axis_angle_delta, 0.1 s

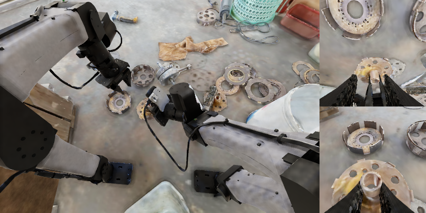R 249 66 71, 31 77 -55, 90 -42 -8, 23. L 291 159 139, -11 -22 -97, 86 -50 2, 38. Camera 57 -4 554, 38 6 -92, 8 -100 -3

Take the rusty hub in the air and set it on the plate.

right position: 1.7 2.5 2.3; rotation: 0.37 -0.76 -0.54 9.4; gripper: 0.0
left position: -0.6 -0.2 0.3; rotation: 0.14 0.95 0.26 1.6; gripper: 3.9
